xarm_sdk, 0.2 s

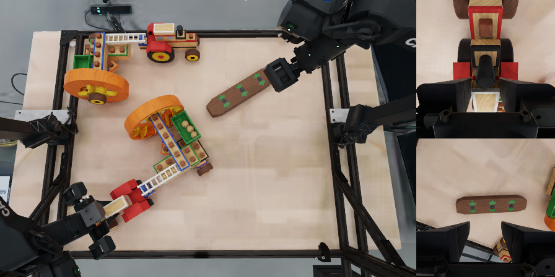R 100 -220 253, 8 17 -98, -53 84 10, 44. L -229 239 118, 27 -44 -85, 85 52 0, 31. Camera -172 -22 805, 20 0 -98, -1 -100 0
right.set_servo_cartesian([100.0, -220.1, 253.2, 174.3, 9.2, -148.5])
right.set_gripper_position(472)
left.set_servo_cartesian([-228.9, 239.3, 117.9, -180.0, 31.3, 121.6])
left.set_gripper_position(333)

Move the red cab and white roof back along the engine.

right.set_servo_cartesian([100.0, -220.1, 253.2, 174.2, 9.3, -148.6])
right.set_gripper_position(489)
left.set_servo_cartesian([-231.6, 243.5, 117.0, -180.0, 30.9, 121.5])
left.set_gripper_position(0)
